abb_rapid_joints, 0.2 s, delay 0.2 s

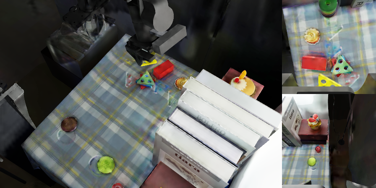R joints -1 71 71 -41 -1 0, 334 -255 232, 76 0 -65, -1 -100 -1, 73. L joints -18 100 72 -41 -3 -7, 339 144 63, 34 -6 -94, -17 -98 0, 42. Camera 616 -253 678, -30 41 -86, 81 59 0
T_ROB_R: MoveAbsJ [-1.0,70.8,71.2,-40.9,-0.7,-0.3], vmax, fine, tool0;
T_ROB_R: g_MoveTo 73.3;
T_ROB_L: MoveAbsJ [-17.7,100.3,71.6,-40.8,-2.7,-7.3], vmax, fine, tool0;
T_ROB_L: g_MoveTo 42.2;

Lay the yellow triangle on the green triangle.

T_ROB_L: MoveAbsJ [-21.7,106.8,79.9,-42.7,-3.3,-7.7], vmax, fine, tool0;
T_ROB_L: g_MoveTo 31.5;
